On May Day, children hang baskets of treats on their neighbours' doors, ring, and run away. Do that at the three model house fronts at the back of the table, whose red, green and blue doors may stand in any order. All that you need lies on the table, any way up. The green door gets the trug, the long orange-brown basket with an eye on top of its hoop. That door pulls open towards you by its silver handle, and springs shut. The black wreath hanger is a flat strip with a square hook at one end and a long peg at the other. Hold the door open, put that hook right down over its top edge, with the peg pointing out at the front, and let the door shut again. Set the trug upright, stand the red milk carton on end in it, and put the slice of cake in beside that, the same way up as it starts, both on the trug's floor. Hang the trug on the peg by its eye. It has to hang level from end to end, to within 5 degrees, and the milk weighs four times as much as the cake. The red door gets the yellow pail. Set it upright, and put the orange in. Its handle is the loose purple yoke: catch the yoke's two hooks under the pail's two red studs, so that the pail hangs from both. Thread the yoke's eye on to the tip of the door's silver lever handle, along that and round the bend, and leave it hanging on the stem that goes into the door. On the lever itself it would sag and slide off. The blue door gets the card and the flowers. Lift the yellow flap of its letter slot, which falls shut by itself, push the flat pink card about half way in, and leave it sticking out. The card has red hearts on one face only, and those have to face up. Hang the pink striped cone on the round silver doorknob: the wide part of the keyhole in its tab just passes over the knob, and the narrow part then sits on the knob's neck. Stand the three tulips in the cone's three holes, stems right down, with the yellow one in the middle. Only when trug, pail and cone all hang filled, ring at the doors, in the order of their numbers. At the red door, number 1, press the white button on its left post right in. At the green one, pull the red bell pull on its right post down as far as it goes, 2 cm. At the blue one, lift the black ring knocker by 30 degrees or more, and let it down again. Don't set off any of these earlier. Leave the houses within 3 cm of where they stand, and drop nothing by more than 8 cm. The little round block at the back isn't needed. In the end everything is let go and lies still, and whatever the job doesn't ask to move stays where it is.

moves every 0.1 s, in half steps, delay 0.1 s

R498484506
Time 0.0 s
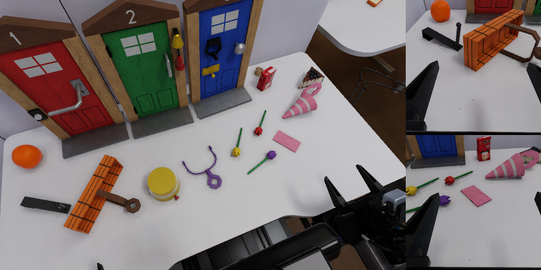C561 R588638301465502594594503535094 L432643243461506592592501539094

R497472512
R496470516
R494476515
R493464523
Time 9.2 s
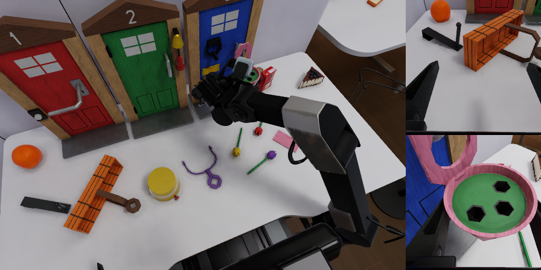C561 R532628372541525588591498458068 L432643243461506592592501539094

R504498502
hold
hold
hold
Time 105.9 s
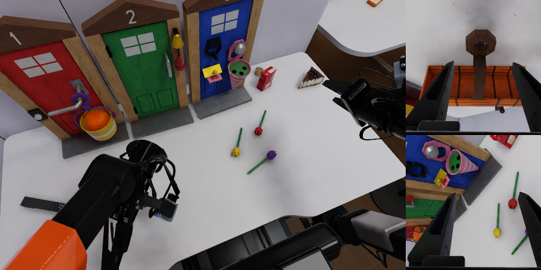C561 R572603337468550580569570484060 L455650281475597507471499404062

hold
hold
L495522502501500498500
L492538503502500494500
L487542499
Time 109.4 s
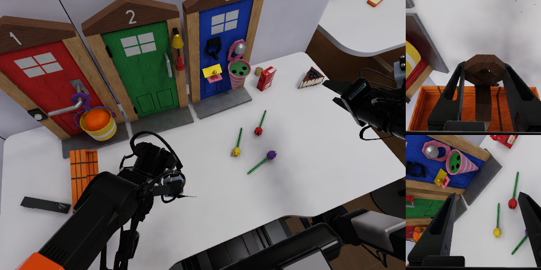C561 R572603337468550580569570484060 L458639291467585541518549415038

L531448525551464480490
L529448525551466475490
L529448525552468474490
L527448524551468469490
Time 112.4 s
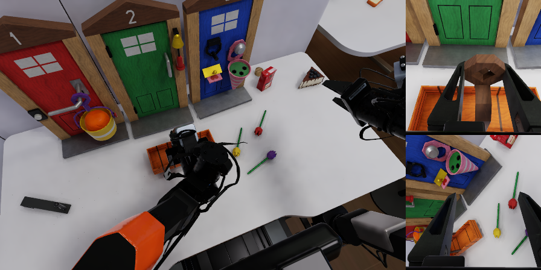C561 R572603337468550580569570484060 L483632327464526590593502537038

hold
L496508498
L494514498503500499490
L493518497
L492522499502502501490
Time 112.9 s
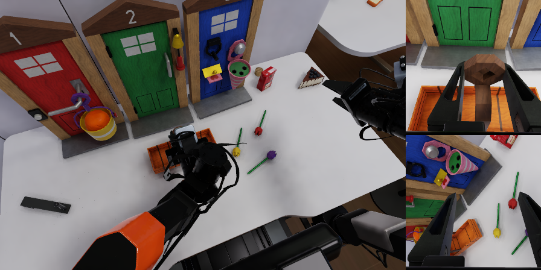C561 R572603337468550580569570484060 L483633327464524590593500537038

L492522499
L494524500
L497524501
L499518502
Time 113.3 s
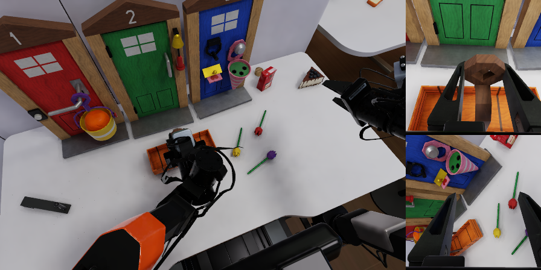C561 R572603337468550580569570484060 L482635326465523591593499536038

L498512499
L498510499
L497508501
L499508502
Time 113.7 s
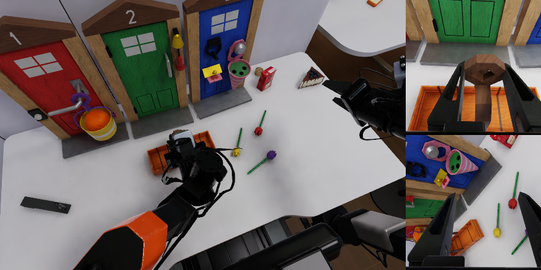C561 R572603337468550580569570484060 L482636326465523591593499536038

L497506501
L498504499
L500504500
hold
hold
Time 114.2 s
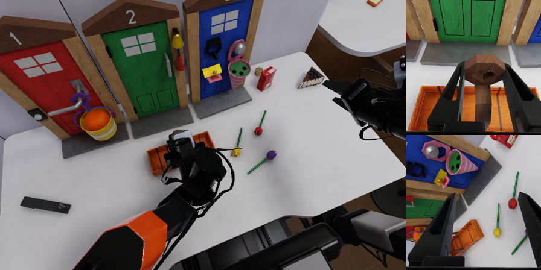C561 R572603337468550580569570484060 L482636326465524591593500536038

hold
hold
L500500500500500500522
L500500500500500500522
L500500500500500500519
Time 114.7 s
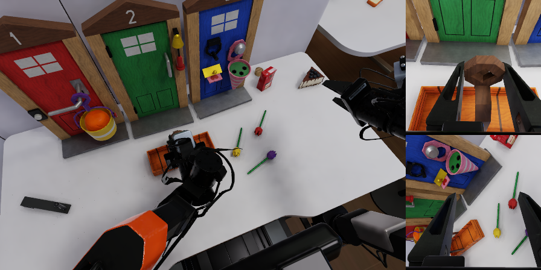C561 R572603337468550580569570484060 L482636326465524591593500536048

hold
hold
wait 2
L508494480
L515488458
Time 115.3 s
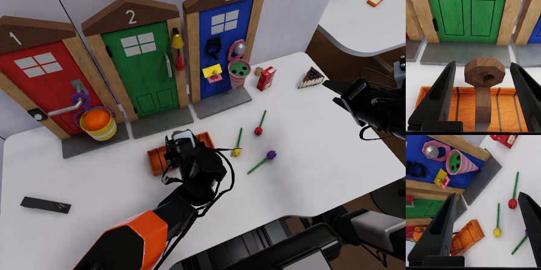C561 R572603337468550580569570484060 L482636326465524590593500536058

L518484445500500500471
L511484442497500501471
L481490451489502506483
L455492458482502512500
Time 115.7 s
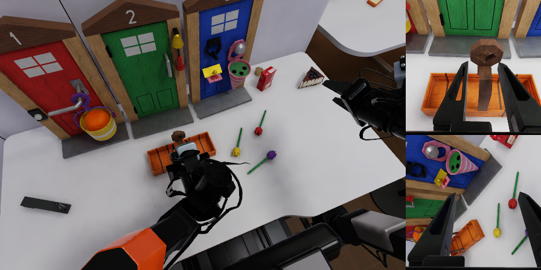C561 R572603337468550580569570484060 L483634317464525590593503537031

L419490456472498515500
L399490450465498516500
L384482444462496515500
L380480440461496512500
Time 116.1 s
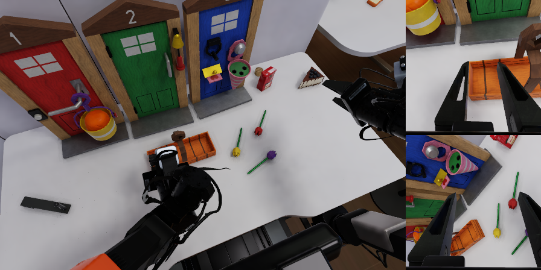C561 R572603337468550580569570484060 L465633306460542582592523533031

L377480441461498506500
L377478441462498502500
L377480441464496498500
L379482442465496495500
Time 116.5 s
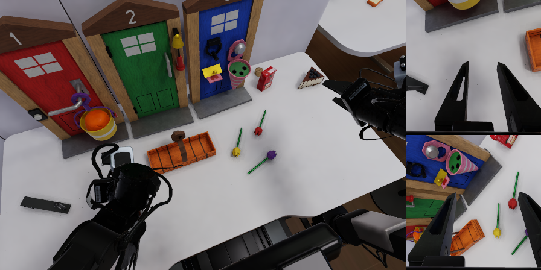C561 R572603337468550580569570484060 L442631295460563566591535522031

L390488447471496491500
L400494453479494489500
L415522459480496490500
L424548465483496489500
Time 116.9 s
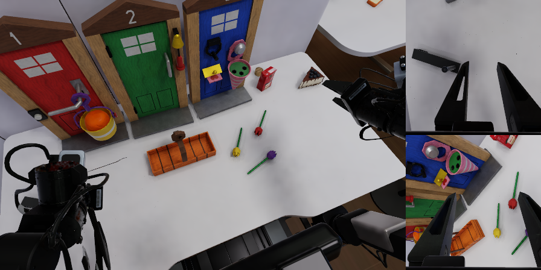C561 R572603337468550580569570484060 L426631287464576555593533516031

L425574461484496487500
L422586459486496486500
L430584461491496485500
L441574465495494487500
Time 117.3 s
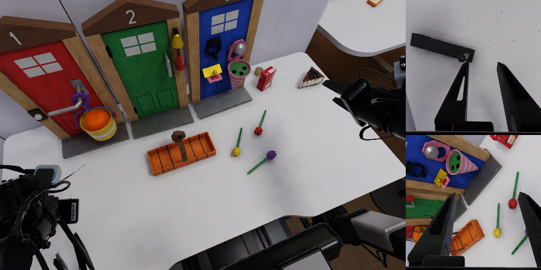C561 R572603337468550580569570484060 L410646279473584547596524512031

L457554474497496490500
L467542480499498493500
L482522491
L493510495
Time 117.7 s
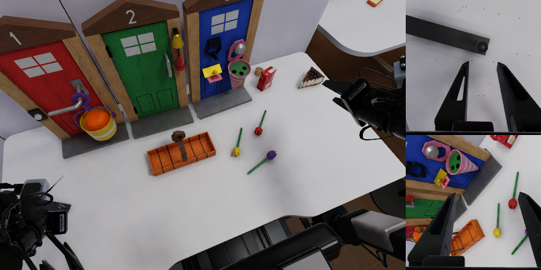C561 R572603337468550580569570484060 L403654275476585546597520513031

hold
hold
L498516514
L495528524
L497536523497498497500
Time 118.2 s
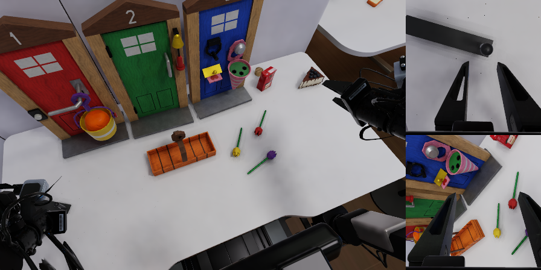C561 R572603337468550580569570484060 L403655277476585547597520513031

L498530516
L498522514
L497518512
L499514508
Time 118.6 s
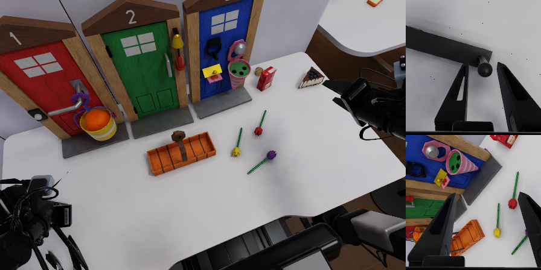C561 R572603337468550580569570484060 L402660281477586546597519513031

L498514506
L497514507
L497516507
L498514506
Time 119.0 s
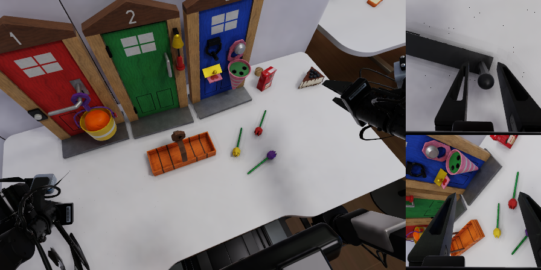C561 R572603337468550580569570484060 L401662282477586546597519513031

L501510503500500500470
L502504501500500500470
L502502501500500500484
L500502500498500499490
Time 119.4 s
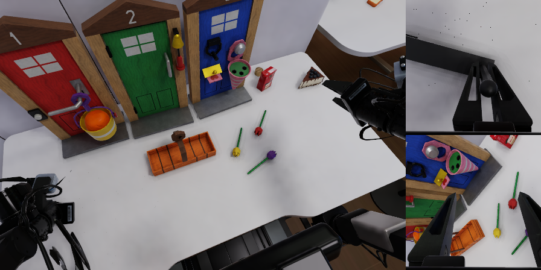C561 R572603337468550580569570484060 L401664283477585547597519513011

L503502499498500499490
L500502500500498500490
hold
hold
hold
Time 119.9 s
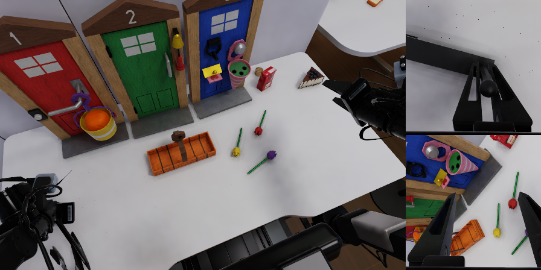C561 R572603337468550580569570484060 L401664283476585546597520514011

hold
R479502504506496496461 L500476500
R457506511509494493461 L500450500
R419512513518486488475 L509424506506510500490
R396516518523482481494 L514404514516518504490
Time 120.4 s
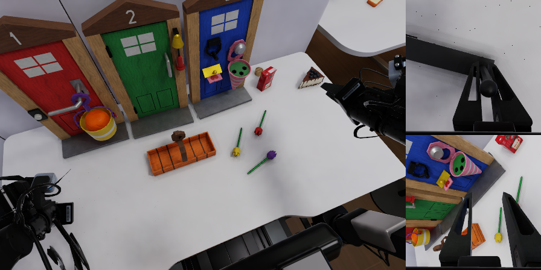C561 R566602339469544585572569491023 L403658282479587545598518512011

R370522518527476476500 L534398522527534507490
R355526521528476473500 L549398529537546511490
R348532522528476473500 L558396528542552515490
R348536524528476473500 L562396527542554515490
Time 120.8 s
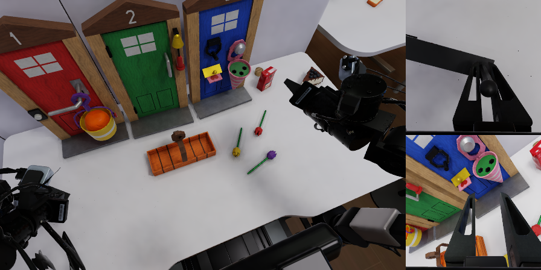C561 R545602343465530589581557513022 L410643287491577563597520490011

R351536528528478473500 L562394527544556518490
R351536528528480473500 L563396526545554523490
R351538528531480472500 L561406531546552525490
R351536528531480472500 L560412539546552525490
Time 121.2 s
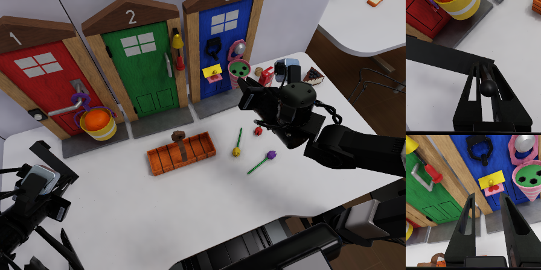C561 R516604348455514588586533539022 L425623293516553583581541459011

R357540528528482473500 L557430556546550525490
R359540527528482475500 L556442570548550526490
R379538522524484479500 L556458581545552527490
R397538519520488482500 L555462583543550526490
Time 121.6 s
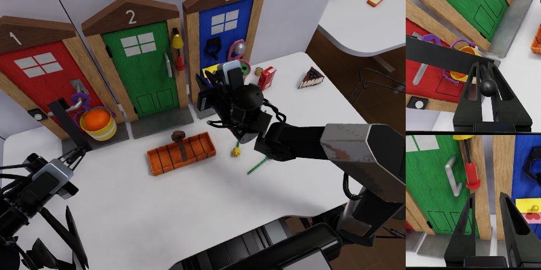C561 R491606353447503585584509553022 L437612306540530587555568451011

R424532517514490486500 L553460582546548525490
R440524510510492491500 L554456580550548525490
R467516506504496495500 L546462573545542523490
R484510502 L541466564540534518490
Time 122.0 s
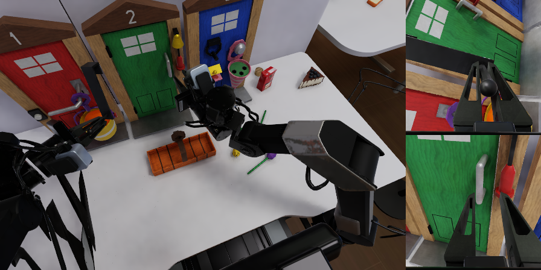C561 R481610355443500582582499557022 L447605321564513576528588462011

R494506500 L531470547531526513490
R496502498 L523476533525520512490
R496502498 L510482517514510508490
R496502498 L504486506507502503490
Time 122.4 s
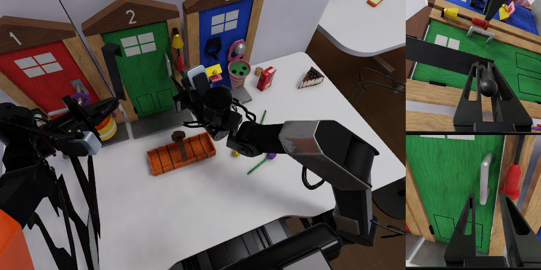C561 R480610355443500582582499557022 L452602328573507568517594472011

R496502498 L501490498
L502490496
L499490497
L499490497
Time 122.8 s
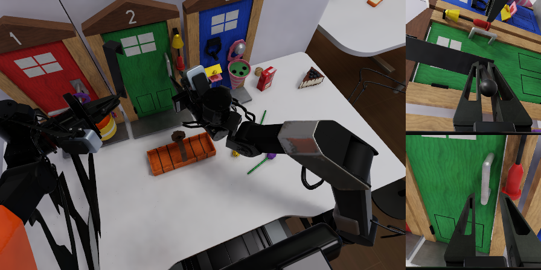C561 R480610355443500582582499557022 L452602329573507568517595473011

L499492497
L499494497
L501494498
hold
hold
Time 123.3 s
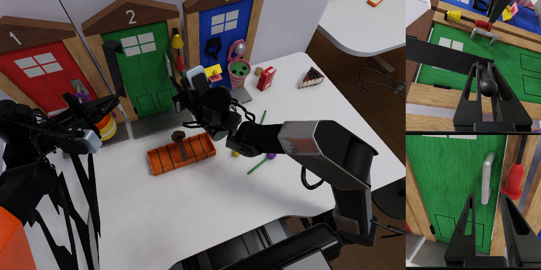C561 R480610355443500582582499557022 L452601329573506568516595474011

hold
R493502517497500501500
R490504530
R491506533497502501500
R493510532
R491508527
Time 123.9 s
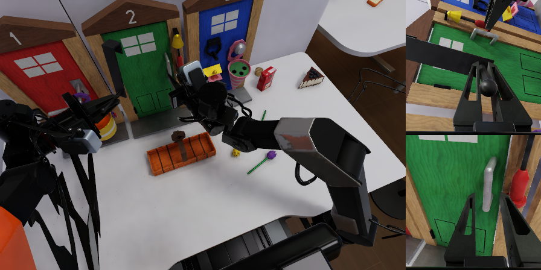C561 R477610358442500581581500558022 L452601329573506568516595474011

R493506523
R497504518497502501500
R498502516
R495500517
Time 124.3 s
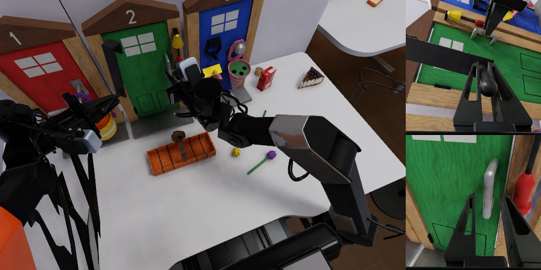C561 R475611361442501582582501558022 L452601329573506568516595474011

R496500520
R497504518
R501504513500502500495
R503504508500500500495
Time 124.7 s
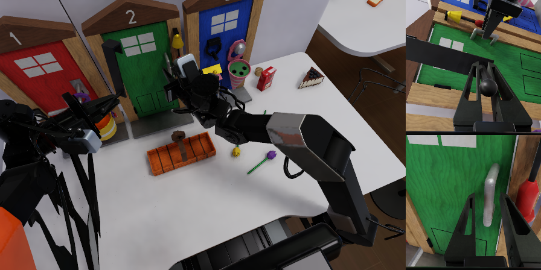C561 R474611363442501582582501558021 L452601329573506568516595474011

R504500506500500500490
R506498507500502500491
R506498507500502500493
R505500504500502500495
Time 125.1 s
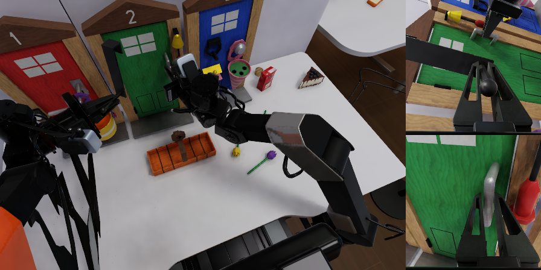C561 R474611364442501581581501558009 L452601329573506568516595474011

R503500503500502500495
R503498503500500500495
R501500503500500500495
R503500503500502500505
hold
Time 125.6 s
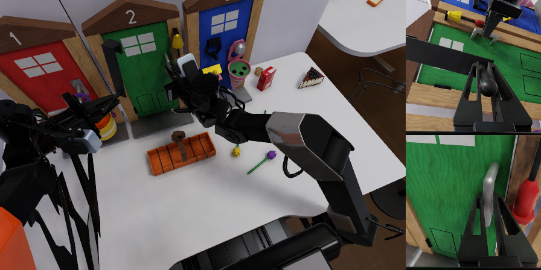C561 R474611364442501581581501558009 L452601329573506568516595474011

hold
hold
R501498481
R502496462
R501496451
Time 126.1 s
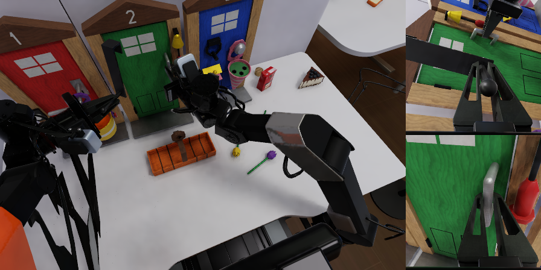C561 R474611363442501582582501558009 L452601329573506568516595474011

R498496447
R493494448
R491494447
R488496445
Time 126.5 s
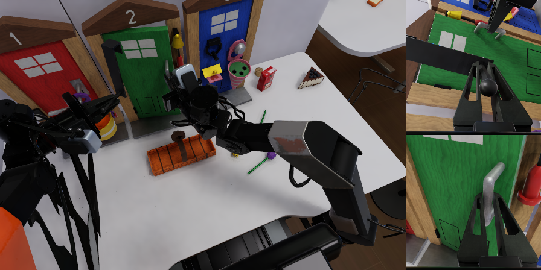C561 R474611355443502582582501557009 L452601329573506568516595474011

R484496444
R479498446
R477498452
R479500457
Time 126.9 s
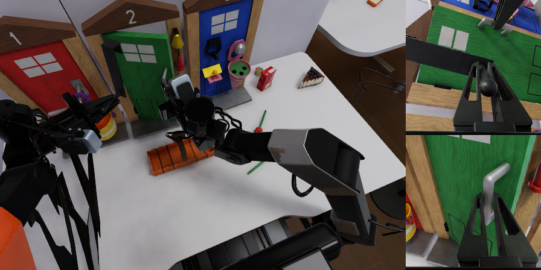C561 R473611349445502583583501555009 L452601329573506568516595474011

R481500466499494502500
R481500468499494502500
R479498468499494502500
R478500465499494502500
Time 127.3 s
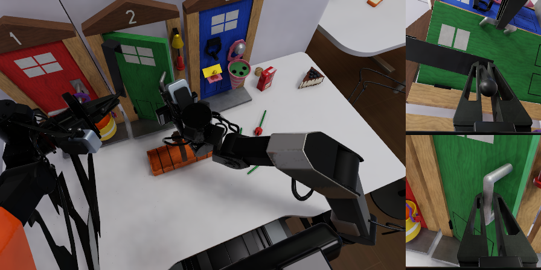C561 R472611346445502584584501555009 L452601329573506568516595474011

R478498465499494502500
R477500467499494502500
R479500468499492502500
R481500473501492503500
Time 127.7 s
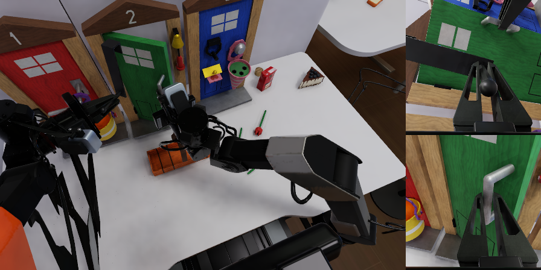C561 R471611344446502584584501554009 L452601329573506568516595474011

R482500475501492503500
R483500478499492502500
R483500478499494502500
R483498478499494502500
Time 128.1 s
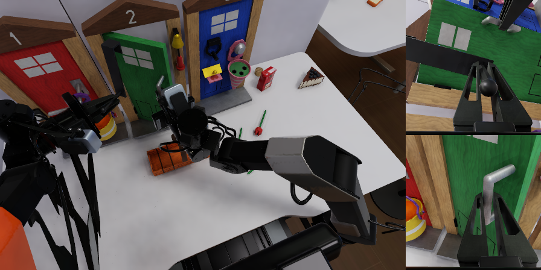C561 R470611342445502584584501555009 L452601329573506568516595474011

R486500481499494502500
R492500493
hold
hold
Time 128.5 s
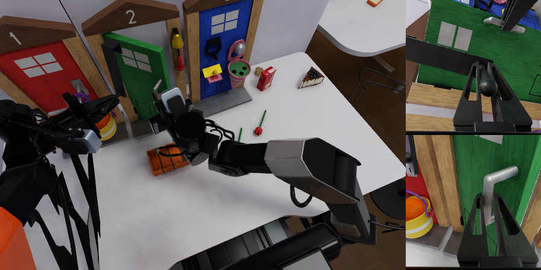C561 R469611340443502582582501557009 L452601329573506568516595474011

hold
L509500525
L519500549496498498490
L528504559
L528508554
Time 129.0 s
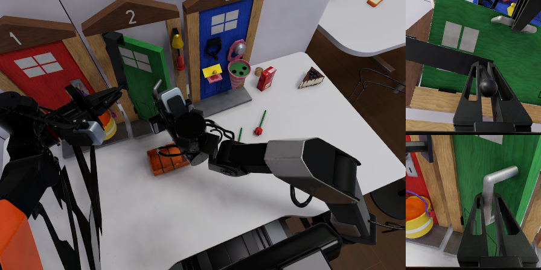C561 R469611340443502582582501557009 L454599334572506569516595475011

L517504533
L507504514
L501504503
hold
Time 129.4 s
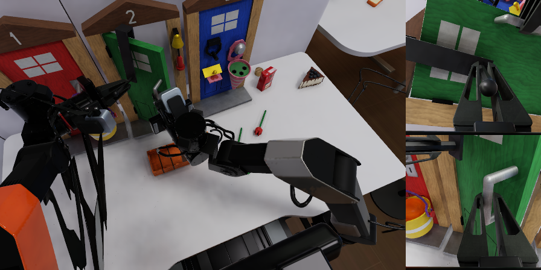C561 R469611340443502582582501557009 L457600339573506568516595474011

L499504502
L499504502
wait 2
L505500504501502498490
L510500508503506499491
L508500507503506499491
L509502510502506501491
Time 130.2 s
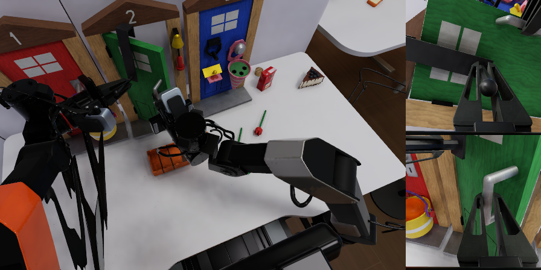C561 R468611340443502582582501557009 L458600340574506567517595473011

L511502511503506499491
L510502508
L505504504
hold
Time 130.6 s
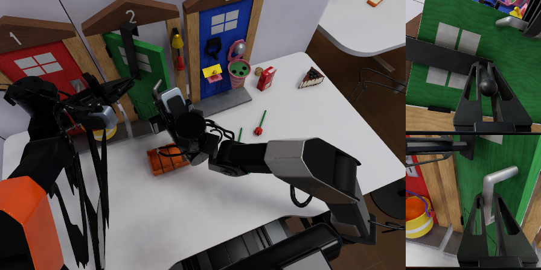C561 R468611340443502582582501557009 L459601342576505565517595473011

hold
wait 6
L502508501499500502491
L502514501501498503491
L502520501
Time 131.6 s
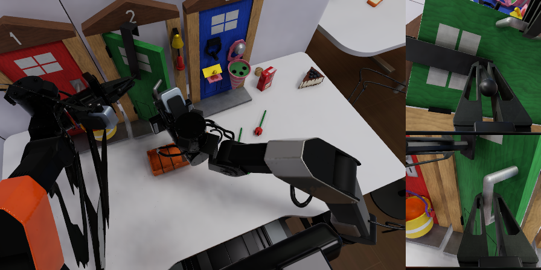C561 R468611340443502582582501557009 L459601342576504565517595474011

L502522501
L499522502503500499491
L499522502505500498491
L500528504506500496491
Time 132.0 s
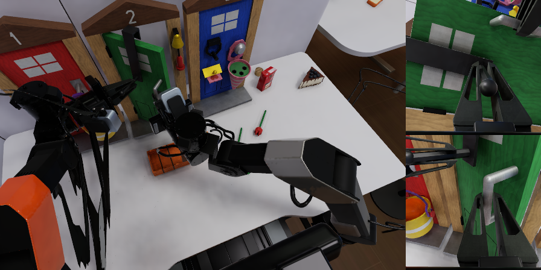C561 R468611340443502582582501557009 L459603342576503565517596477011

L500526504506498496491
L501518503
L501516503503500499491
L500514504505500498491
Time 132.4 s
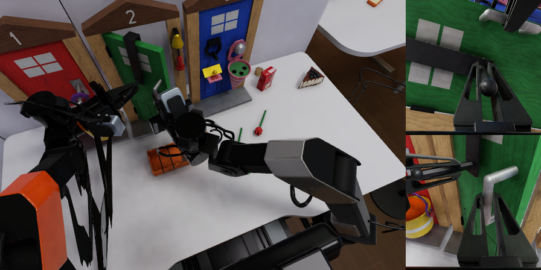C561 R468611340443502582582501557009 L460607343576498565519596481011

L500516504
L501518503502500496491
L501516503503500497491
L501514503
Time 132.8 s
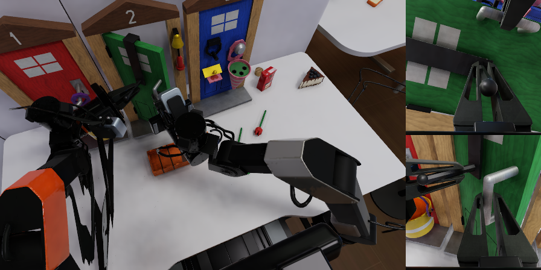C561 R468611340443502582582501557009 L460608343576495565520597484011

L499510502
hold
hold
L500502500500500500519
L500502500500500500519
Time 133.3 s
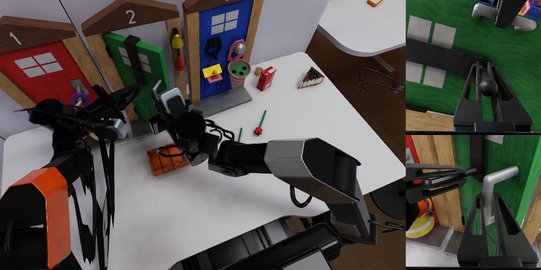C561 R468611340443502582582501557009 L460609344576494565521597485012

L500502500500500500514
hold
hold
hold
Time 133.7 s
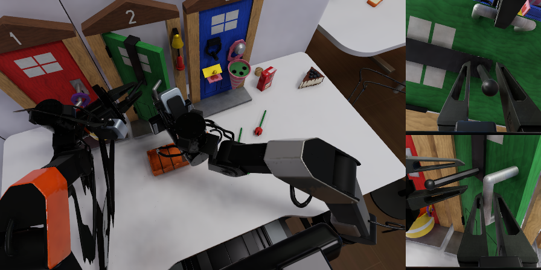C561 R468611340443502582582501557009 L460610344576494565521597485028

hold
L481500484
L462500467
L447500461
L449494462
R513498521 L471496475
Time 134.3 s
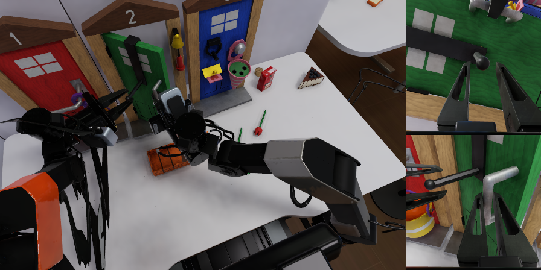C561 R468611340443502582582501557009 L454611338576494565521597484028

R525496538503500499500 L487496490
R533496552 L497494497
R538496561501506498500 L499494497
R533498563501508498500 L499494497
